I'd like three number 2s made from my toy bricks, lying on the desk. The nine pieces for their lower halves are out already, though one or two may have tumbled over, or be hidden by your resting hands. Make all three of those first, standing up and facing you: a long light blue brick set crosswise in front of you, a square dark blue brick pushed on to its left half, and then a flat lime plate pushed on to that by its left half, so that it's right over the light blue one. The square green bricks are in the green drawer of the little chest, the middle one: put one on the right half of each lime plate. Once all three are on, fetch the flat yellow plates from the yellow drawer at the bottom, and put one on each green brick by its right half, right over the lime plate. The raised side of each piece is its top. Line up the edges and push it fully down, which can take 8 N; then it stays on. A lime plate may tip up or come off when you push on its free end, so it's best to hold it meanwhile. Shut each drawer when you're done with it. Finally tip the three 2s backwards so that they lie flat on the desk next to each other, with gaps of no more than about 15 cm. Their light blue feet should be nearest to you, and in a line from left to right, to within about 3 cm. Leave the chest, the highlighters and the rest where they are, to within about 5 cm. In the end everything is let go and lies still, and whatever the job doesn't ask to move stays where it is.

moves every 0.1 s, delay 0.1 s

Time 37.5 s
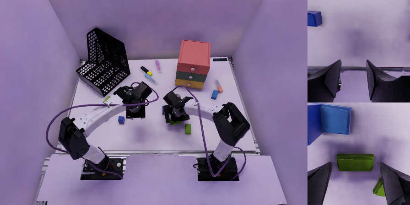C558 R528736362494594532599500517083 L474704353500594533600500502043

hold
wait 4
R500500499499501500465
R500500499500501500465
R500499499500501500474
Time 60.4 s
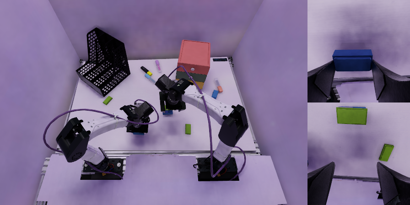C558 R520703362497594533600500508074 L474727343502595531600499495062

L502514506503494501490
L502511507504495501490
L501509507504497501490
L500509507504498501490
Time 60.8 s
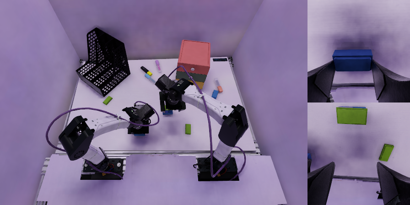C558 R520703362497594533600500508074 L475732343501595531600499500062

L499509506503499502490
L499510506503499502490
L499507506503499502490
L499504506503499502490
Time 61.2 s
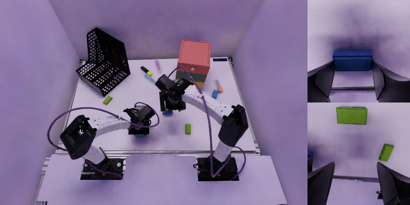C558 R520703362497594533600500508074 L475734343501595531600499500062

L499501506503499501490
L499500506503499502490
L498501506503499502490
L498501505503499502490
